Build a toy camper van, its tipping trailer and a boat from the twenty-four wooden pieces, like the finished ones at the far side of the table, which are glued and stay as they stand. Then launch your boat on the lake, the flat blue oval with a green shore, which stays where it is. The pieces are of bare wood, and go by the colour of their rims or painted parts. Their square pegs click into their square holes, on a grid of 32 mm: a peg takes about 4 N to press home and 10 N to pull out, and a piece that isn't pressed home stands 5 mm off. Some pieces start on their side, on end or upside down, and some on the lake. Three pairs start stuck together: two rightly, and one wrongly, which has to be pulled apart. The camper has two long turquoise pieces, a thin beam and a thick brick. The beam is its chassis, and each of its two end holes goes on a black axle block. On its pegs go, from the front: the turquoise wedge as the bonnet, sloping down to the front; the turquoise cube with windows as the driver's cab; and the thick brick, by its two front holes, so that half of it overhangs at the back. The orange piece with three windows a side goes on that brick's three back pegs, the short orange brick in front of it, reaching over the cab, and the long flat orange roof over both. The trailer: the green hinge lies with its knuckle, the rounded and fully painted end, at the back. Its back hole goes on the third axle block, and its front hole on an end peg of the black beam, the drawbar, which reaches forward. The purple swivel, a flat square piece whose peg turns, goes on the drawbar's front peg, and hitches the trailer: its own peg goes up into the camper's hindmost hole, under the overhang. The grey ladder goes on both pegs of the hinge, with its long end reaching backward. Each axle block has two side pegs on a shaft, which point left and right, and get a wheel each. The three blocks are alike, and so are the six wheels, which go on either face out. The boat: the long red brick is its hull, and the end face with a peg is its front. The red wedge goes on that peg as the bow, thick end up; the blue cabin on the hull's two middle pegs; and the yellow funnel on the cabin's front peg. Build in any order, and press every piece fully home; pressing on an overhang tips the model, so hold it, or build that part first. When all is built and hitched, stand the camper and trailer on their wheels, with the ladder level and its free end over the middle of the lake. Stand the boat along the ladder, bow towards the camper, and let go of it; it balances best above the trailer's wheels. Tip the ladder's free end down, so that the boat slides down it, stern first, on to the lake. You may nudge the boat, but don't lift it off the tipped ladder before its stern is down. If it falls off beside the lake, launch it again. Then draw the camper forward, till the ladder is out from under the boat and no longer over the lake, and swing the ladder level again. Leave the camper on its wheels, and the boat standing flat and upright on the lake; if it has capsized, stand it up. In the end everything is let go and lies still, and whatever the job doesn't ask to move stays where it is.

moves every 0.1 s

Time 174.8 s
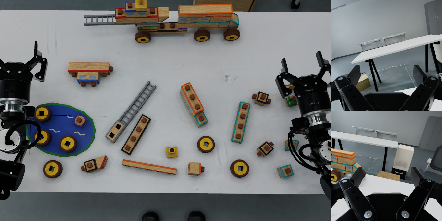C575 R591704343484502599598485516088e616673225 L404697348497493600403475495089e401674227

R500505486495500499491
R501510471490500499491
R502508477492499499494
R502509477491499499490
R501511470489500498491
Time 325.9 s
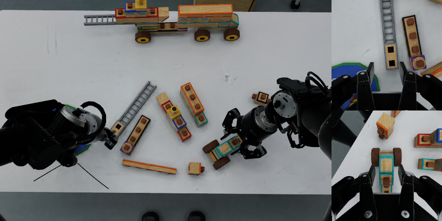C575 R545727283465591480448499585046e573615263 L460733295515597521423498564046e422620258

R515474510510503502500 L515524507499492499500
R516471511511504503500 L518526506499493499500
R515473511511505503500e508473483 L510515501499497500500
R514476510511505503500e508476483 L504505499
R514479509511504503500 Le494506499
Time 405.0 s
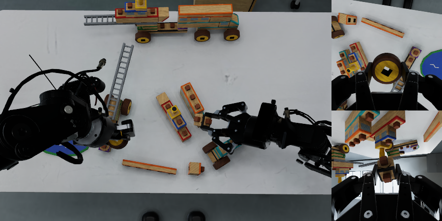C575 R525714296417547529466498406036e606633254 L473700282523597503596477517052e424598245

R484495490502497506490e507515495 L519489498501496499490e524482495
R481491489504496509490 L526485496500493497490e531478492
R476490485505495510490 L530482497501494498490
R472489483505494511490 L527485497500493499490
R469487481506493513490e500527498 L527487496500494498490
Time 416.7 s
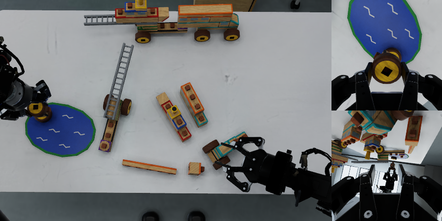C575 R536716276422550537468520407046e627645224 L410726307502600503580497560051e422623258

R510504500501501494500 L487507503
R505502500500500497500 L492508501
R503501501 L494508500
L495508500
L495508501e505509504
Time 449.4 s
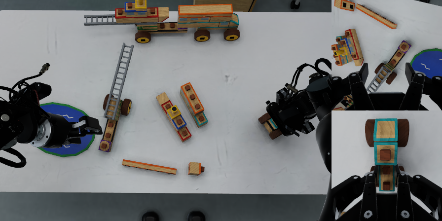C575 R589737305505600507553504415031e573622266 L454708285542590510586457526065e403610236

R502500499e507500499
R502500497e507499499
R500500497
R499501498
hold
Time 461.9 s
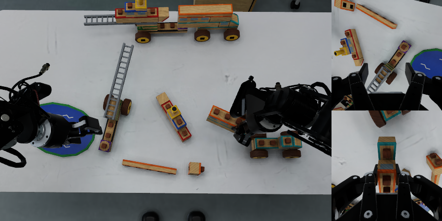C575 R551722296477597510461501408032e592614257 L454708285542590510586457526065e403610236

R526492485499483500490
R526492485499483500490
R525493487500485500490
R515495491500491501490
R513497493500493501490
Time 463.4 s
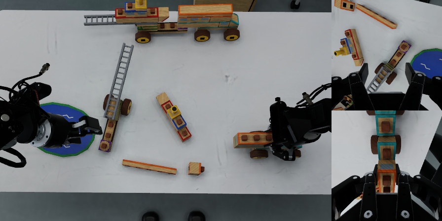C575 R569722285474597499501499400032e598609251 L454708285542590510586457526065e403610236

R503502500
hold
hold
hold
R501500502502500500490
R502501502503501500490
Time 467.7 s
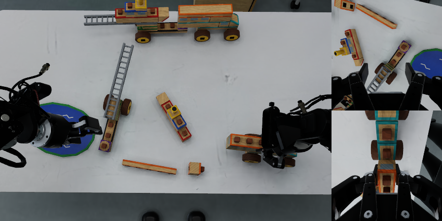C575 R562718282475597505487502401032e592602250 L454708285542590510586457526066e403610236

R476504491501508500490e488497504
R478505489500506500490
R488503493500503499490
R491506495500502500490
R492508496500503500490
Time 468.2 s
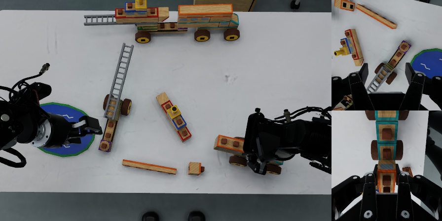C575 R554721279476597509477503403032e588602252 L454708285542590510586457526066e403610236

R492509495
R495506497500501500490
R498506498
R499507498
R498506498
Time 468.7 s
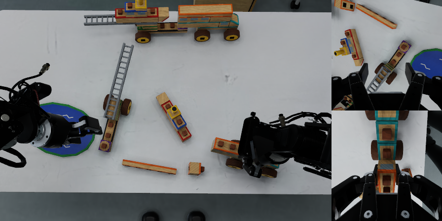C575 R553724278477597509475503403032e587605254 L454708285542590510586457526066e403610236

R498506500
R499507501
R499505500
R499502500
hold
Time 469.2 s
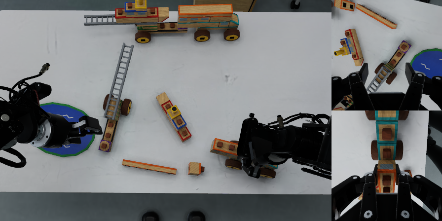C575 R553726278476597509475503403032e587606255 L454708285542590510586457526066e404609237

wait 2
R499500500500500501515 L512503497496494499500
R499500500500500500516 L524507494493488498500
R500500500500500500513 L530510490491487499494
L530511488490487499493
L531511488490488499492
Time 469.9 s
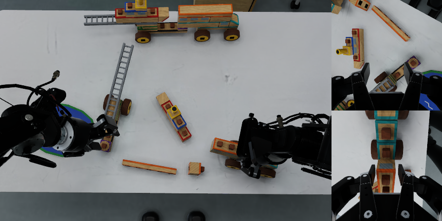C575 R552726278476597509476503403046e587606255 L467711282543590508576460551060e410609243

L531511488490487499495
R504487499 L531511488490487499494
R507473498 L530511488490487499500
R508466498 L527510489491489499494
R508465498 L524509490492491499500
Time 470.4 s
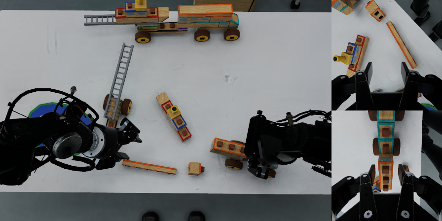C575 R555716277476597508476502403046e590599249 L482715277544590503559469574051e419611252

R508466498 L520508492494492499500
R505481500 L524508493493490499500
R502494501 L529510490491487498500
L531511490490486498500
L530511489490486499500
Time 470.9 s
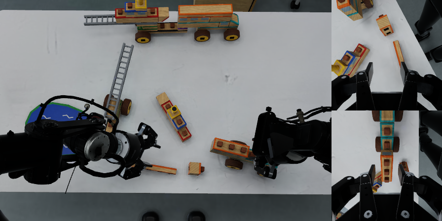C575 R556710277476597509476503403046e592595243 L495720273546589500538480590050e426616258

L531510490491487498500
L532510489490487498500
L530511490490487499500
L527511491492489499500
L520509493495492499500
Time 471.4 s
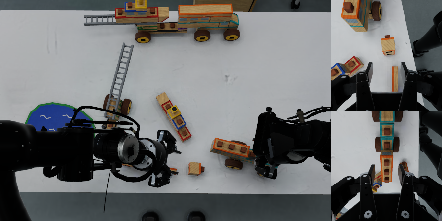C575 R557709277476597509476503403046e592595243 L510724269548588498516494599050e434624263

L515510495496495499500
L512511496497497499500
L510510497498497500500
L508508497
L507507498499498500500
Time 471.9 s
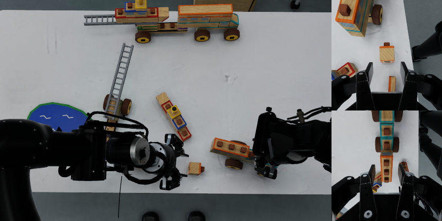C575 R557709277476597509476503403046e592595243 L515729268549587497510498600050e439629265

L506506498498498499500
L505506498
L505506498499499500500
L506506498499498500500
L504503498e499509501
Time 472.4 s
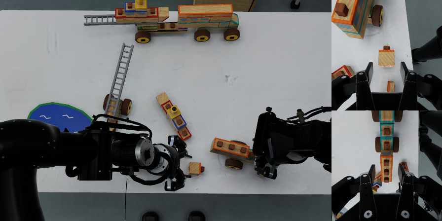C575 R557709277476597509476503403046e592595243 L518731267550587497507499600050e440632266

L501501499e497507500
hold
hold
hold
L505509500
L510518499
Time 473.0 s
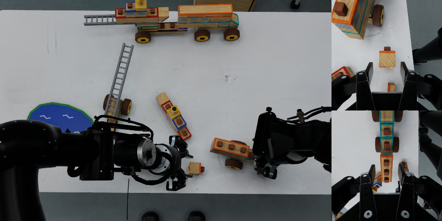C575 R557709277476597509476503403046e592595243 L519734268550587497506499600050e441635266

R488499500502497507500 L510518497
R477498500504494513500 L507514497
R474498500504494515500 L505509499
R474498500504495516500 L504507499e500512500
R473498500505495516500 L502504499499501500460e497510499
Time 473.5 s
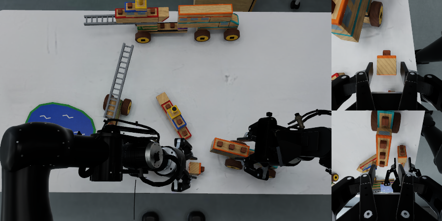C575 R545708277453588512485506401046e598599243 L522739267550587497507500600043e444641267

R473498500505494516500 L501501498499500500460
R473498500504494516500 L500500501500500500463
R475499502504495515500 L500500500500500500468
R475499502505494515500 L500500501500500500468
R475498501505494516500 L500500501500500500468
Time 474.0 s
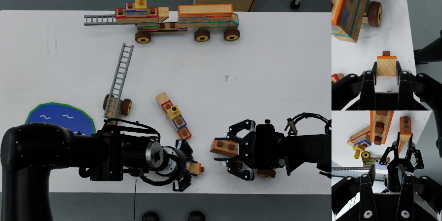C575 R531706277429569512495512401046e602608248 L522739267550587496507500600032e443641267

R475499501504495515500 L499485500e491495499
R475499500504495515500 L499470500500500499490e486485499
R484500500503496509500e509522504 L501477502
R486501500502497508500e510524503 L492479505503499493490
R480498503503496512500 L485473506504499487490
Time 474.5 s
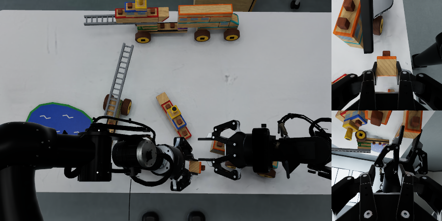C575 R521705276415551509501518402046e605620252 L521728267556583498507497600032e435637265

R484500502503497509500 L484478507503499490490
R477504501503497508500e501528507 L483484507503499490490
R468505501503496510500e498536510 L482482507504499486490
R476505501501498508500 L483489506503498490490
R489503500500499503500 L482489506503499489490
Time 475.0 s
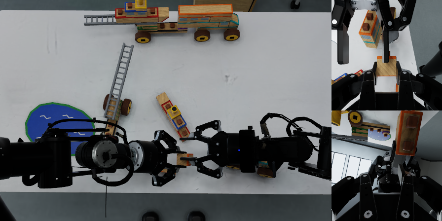C575 R510707277408539506504523403046e604632256 L513719271573569504505489599032e418636259

R497500501 L480483507504500484490
R499499501e510510493 L483491506502498491490
Re513512492 L485493506502498492490
R501499503 L487487505504499489490
L483490507503498490490
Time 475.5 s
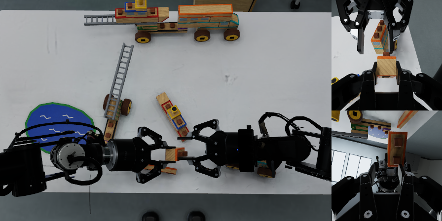C575 R509706277408538506504523403046e606635254 L506712274585551508501482598032e407637251

R502504501 L490494504501499494490
Re508510494 L492497503501499496490
Re509510493 L493495503502500495490
L491496504501499495490
L492496503501499496490
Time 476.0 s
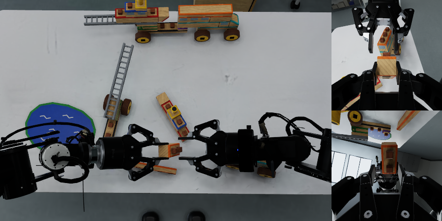C575 R509706277408538506503523403046e608637253 L502709276590542510498480598032e403639248

L493496502501500496490
L494496502501500496490
Re507508494 L494497503502500496490
Re507509494 L496497502501500497490
L497499502
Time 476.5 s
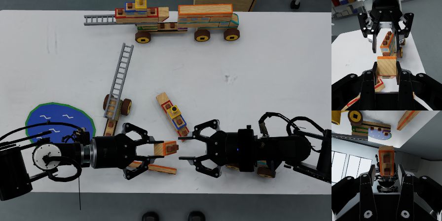C575 R509706277408538506503523403046e609639252 L500707276592537511497478598032e401640246

hold
hold
hold
hold
hold
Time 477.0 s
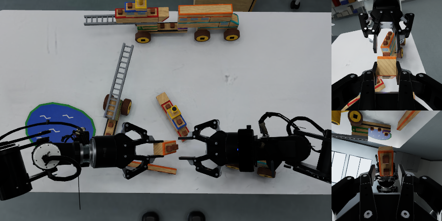C575 R509706277408538506503523403046e609640252 L500707277593536511497478598032e401640246

hold
hold
R493503500500499503500
R487505501500498506500
R485505499500498506500
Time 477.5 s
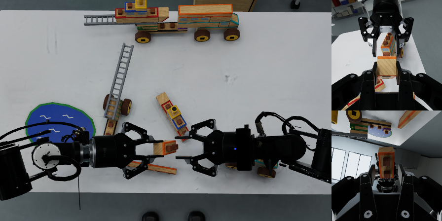C575 R507708278406534505504523403046e608643253 L500707277593536511497478598032e401640246

R488504499501498505500e496520501
R491503500501499504500e499519498
R492503500500499504500
R492503499500498504500
R493502499
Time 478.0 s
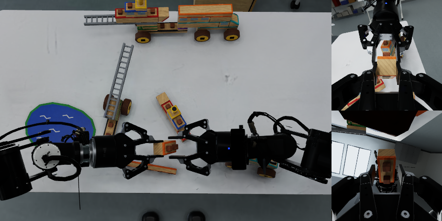C575 R503709278404527503504525403046e606650253 L500707277593536511497478598032e401640246

R493502499500499502500
R493501500500499503500e500516496
R495501499500499502460e501514495
R498501500499501501460
R499500499500500500467
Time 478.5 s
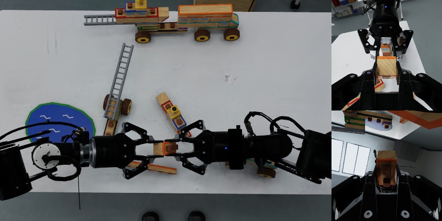C575 R501710278403525502505525403032e605654253 L499707277593536511497478598032e401640246

R499500499500500500469
R499499499500500500469
R499499499500500500469
hold
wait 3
R513497499498502495490 L501500500500500500515
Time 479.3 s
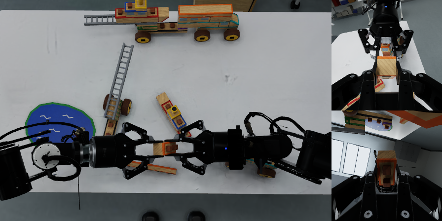C575 R501710278404526502504525403032e606653252 L500707276593536510497478598032e401640246

R527495499496504489490 L501500500500500500515
R538496501496505486490 L499502501500499501512
R538494503497506486490 L499501499
R527495502498504490490 L500501498
R527494502497504491490 L500500498
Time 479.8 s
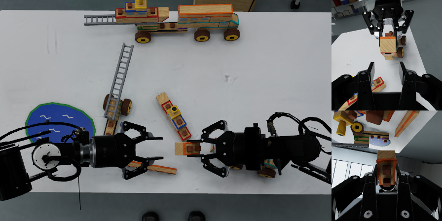C575 R516708277412546507501517401032e615640245 L499707277592536511497478598045e401639245

R533495501496505488490
R527495503498505490490
R526494502498505490490 L490497499
R533495500496505487490 L480493497
R526495502498504491490 L482493499
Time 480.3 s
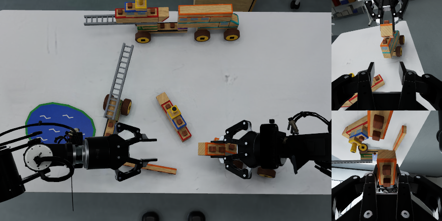C575 R531706277424564510496511401032e620630237 L495706276592537511497478598045e399637242

R524494503499504492490 L477496499500498502500
R530495501497505489490 L469498497499496503500
R527494503497505490490 L469499498499495503500
R526495502497504490490 L469501498499495505500
R528496501497504489490 L466503497499494506500
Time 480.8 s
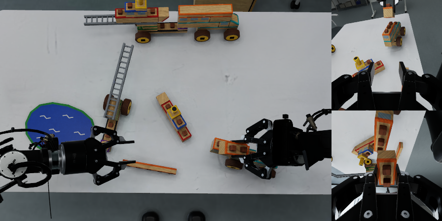C575 R545704276438578510491506401032e623625231 L480706274589543516492480598045e393632233

R526496502498504490490 L469503498499494505500
R524500501498505490490 L469504497498493505500
R525503500497505489490 L466504497498493506500
R522503499497504490490 L468504497498494506500
R520507500497504490490 L468504498499493506500
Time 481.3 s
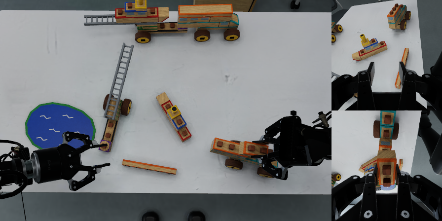C575 R557705276455589510484503401032e623623228 L464708273582553524483481597045e389628221

R520513499497505489490e495492505 L466504496499493506500
R517513498497504490490e494491507 L469504496498494505500
R514514498498503491490 L483501499499496503500
R512516499498503492490 L494500501
R510515497497503493490
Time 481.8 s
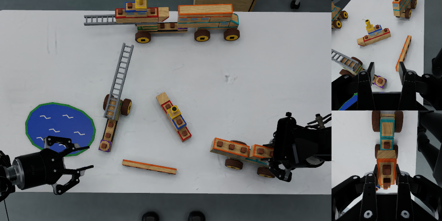C575 R565713275471595508478501402032e621621231 L454709272576558529478482596045e388626214

R508512498498502494490
R505508500499501496490
R502508500
R501508501
R501508501e495496507
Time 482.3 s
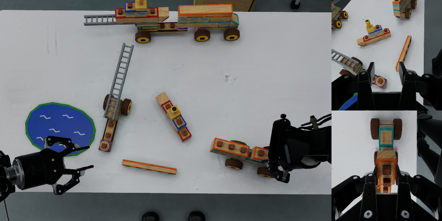C575 R566717274475597506477500403032e620621234 L454709272576558529478482596045e388626214

R500508501499501499490e494495508
R501507503
R500506502
R501504501
R501502501
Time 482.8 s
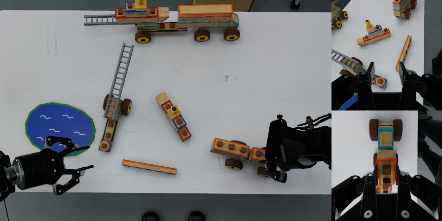C575 R566720274476597506477500403032e618621237 L454709272576558529478482596045e388626214

R501501501
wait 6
R498501502501501501490
R496502503
R497502501
R498502501
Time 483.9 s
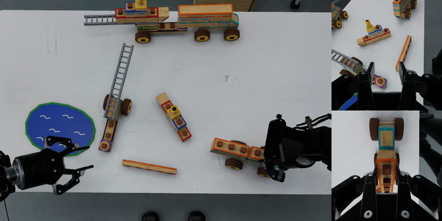C575 R565721275475597507475501403032e618621238 L454709272576558529478482596045e388626214

R499502501
R499502500
R499502500
R499503500
R500505500
